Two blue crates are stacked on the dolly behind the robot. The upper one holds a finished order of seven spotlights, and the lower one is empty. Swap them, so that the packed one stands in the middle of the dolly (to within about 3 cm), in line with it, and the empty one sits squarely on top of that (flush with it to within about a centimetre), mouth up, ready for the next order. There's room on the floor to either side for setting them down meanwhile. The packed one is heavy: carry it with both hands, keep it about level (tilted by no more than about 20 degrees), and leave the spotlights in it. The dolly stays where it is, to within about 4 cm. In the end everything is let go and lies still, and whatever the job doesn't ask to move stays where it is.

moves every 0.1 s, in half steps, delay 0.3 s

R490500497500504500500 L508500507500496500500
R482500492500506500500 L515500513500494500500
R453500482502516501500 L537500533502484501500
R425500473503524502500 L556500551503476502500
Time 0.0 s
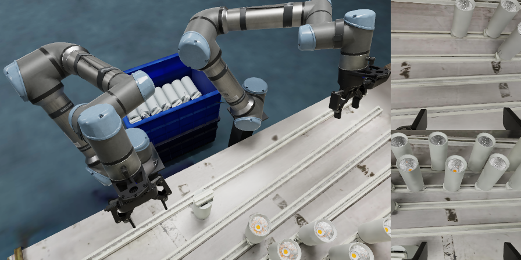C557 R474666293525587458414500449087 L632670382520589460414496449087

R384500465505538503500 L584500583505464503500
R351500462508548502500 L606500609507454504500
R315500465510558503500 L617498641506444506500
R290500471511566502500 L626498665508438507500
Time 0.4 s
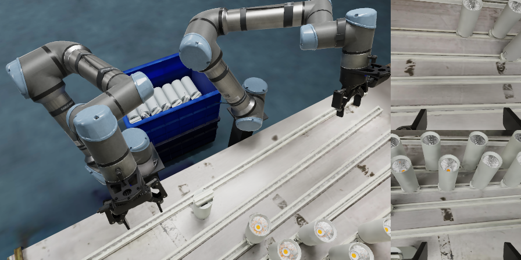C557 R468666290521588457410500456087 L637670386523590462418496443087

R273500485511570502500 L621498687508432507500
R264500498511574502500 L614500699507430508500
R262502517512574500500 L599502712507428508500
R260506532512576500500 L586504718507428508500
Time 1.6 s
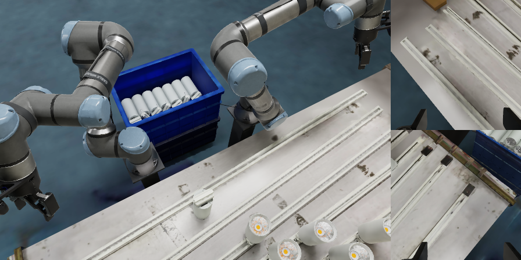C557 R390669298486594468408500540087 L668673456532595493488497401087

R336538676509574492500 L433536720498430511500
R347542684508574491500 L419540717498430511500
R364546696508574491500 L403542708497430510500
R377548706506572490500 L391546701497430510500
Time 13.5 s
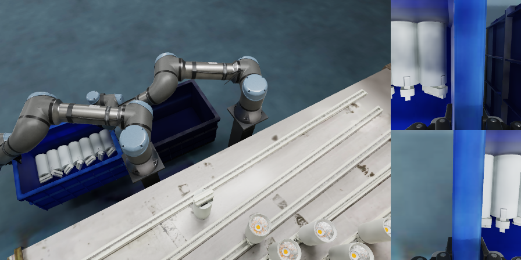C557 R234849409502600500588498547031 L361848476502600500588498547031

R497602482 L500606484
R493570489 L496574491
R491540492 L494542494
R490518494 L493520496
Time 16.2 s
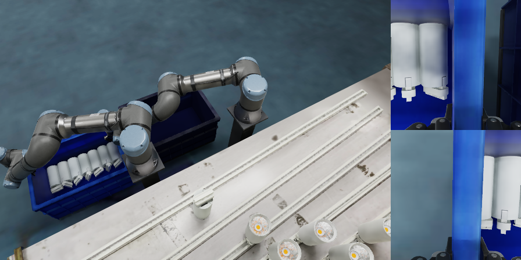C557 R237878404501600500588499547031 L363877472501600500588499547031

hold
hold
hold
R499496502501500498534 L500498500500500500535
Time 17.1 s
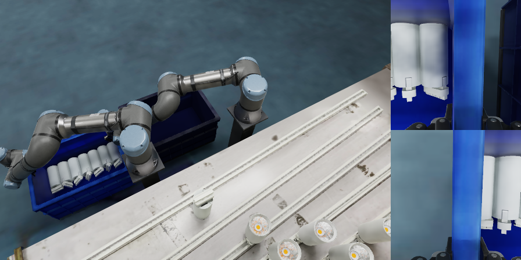C557 R237878404501600500588499547039 L364877472501600500588500547032

R490368513 L491368511500500500505
R489332519 L489332519
R507306532 L508306530
R527290541 L528290539
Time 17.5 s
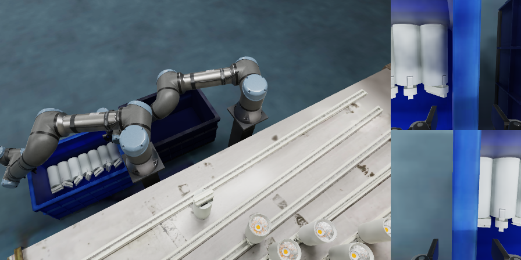C557 R236871405501600500588499547065 L364870472501600500588499547066

R575306555500500500522 L576308553500500500522
R617326565500500500522 L618328563500500500522
R659370576500500500522 L660372574499500502522
R689406581500500500522 L690410582499500502522
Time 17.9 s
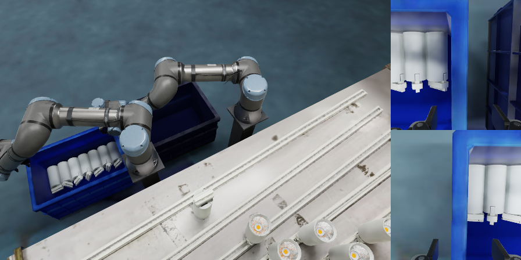C557 R237852408502600500588499547065 L364850475501600500588499547066

R709440586500500500507 L710444584499500502514
R720464587 L721468588
R723478589 L725482590
R724486592 L727490591
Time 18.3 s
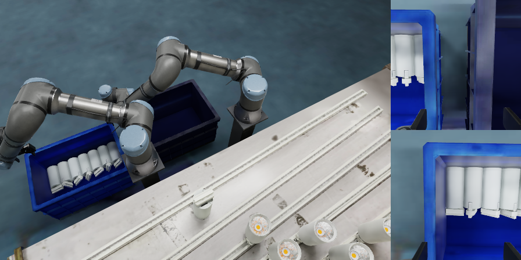C557 R257834417502600500588499547087 L384833485501600500588499547087

R722490596 L725492595
R723492598 L723494598
R721492602 L722496600
R720492604 L720496604
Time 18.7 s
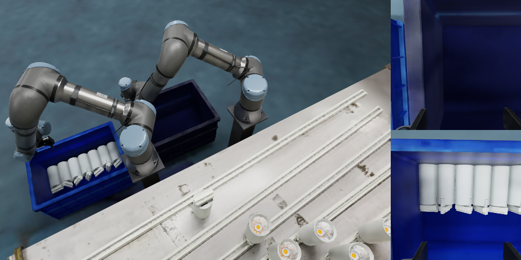C557 R280832427502600500588499547087 L407831495501600499588499547087

R719492605 L720496604
R717492604 L719496605
R717494604 L719496605
R717494604 L719496605
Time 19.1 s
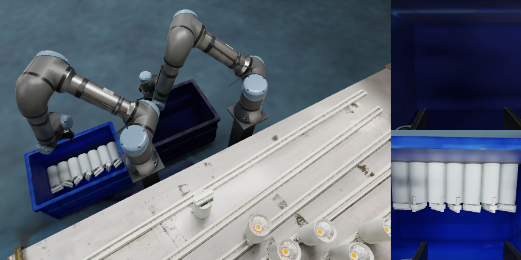C557 R310831441502600500588499547087 L437831509501600499588500547087

R717494604 L719496605
R717496604 L719496605
R717498604 L719498605
R717500604 L719500605
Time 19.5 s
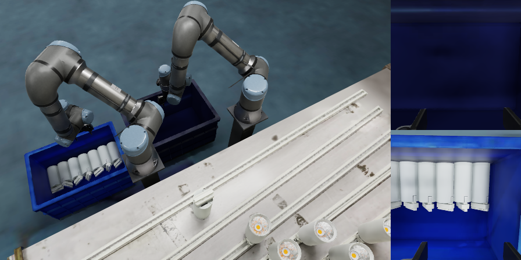C557 R332831452502600500588499547087 L460831520501600499588500547087

R712506604 L713506602
R709510602 L710512600
R686522589 L687524587
R664534576 L667534575
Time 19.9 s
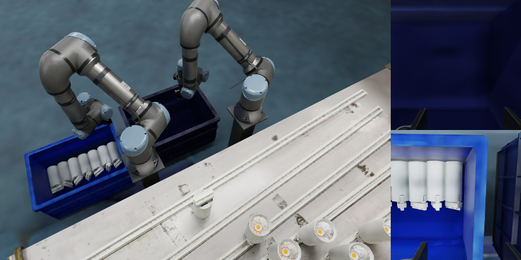C557 R358830465502600500588499547087 L486831533501600499588500547087

R621540554 L621540554
R583542536 L585542537
R551534520 L550532522
R528522512 L528522512
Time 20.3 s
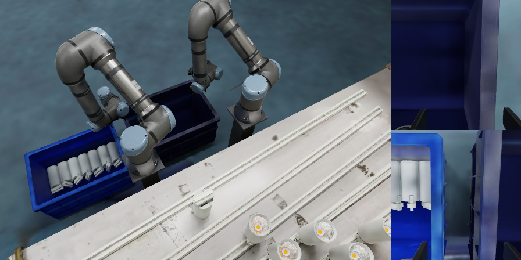C557 R383833477501600500588499547087 L511833545500600499588500547087

R515514506 L512514507
R508508502 L507508504
R503504502 L503504502
hold
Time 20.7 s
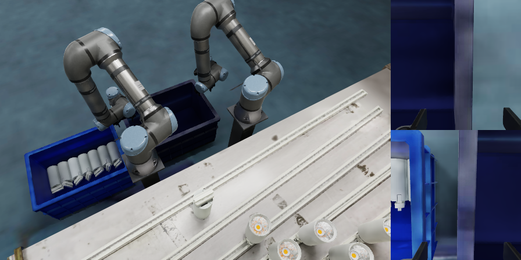C557 R389837480501600500588499547087 L517837547500600499588500547087

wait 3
R501510498 L500508500
R501520498501500503500 L498518499
R504548498 L498546499502500501500
R505574496 L498572499
R506592494501500503482 L497590498502500501483
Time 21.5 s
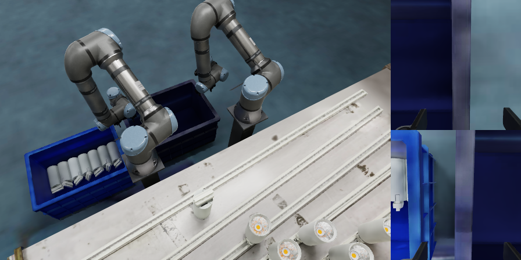C557 R389838480502600500588499547087 L518838548501600499588500547087

R504602493501500503482 L498602496502498501483
R504590493501498503460 L498588496502498501460
R503574495500498500460 L499574497500498500460
R502550497500498500471 L499548497500500500463
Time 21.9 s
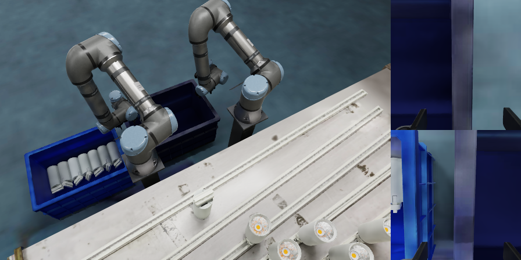C557 R390847480500600500588499547087 L517847548500600500588500547087

R501530498500500500475 L498530499500500500474
R499516497500500500489 L498516499500500500481
R498506499 L498508499500500500495
hold
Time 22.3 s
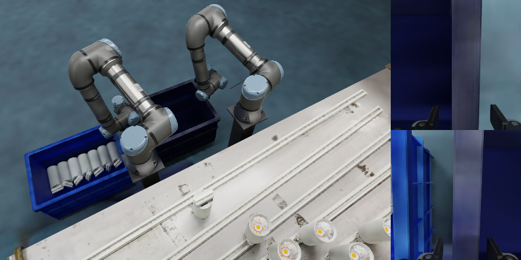C557 R390855479500600500588500547051 L517854548500600500588500547056

hold
hold
hold
hold
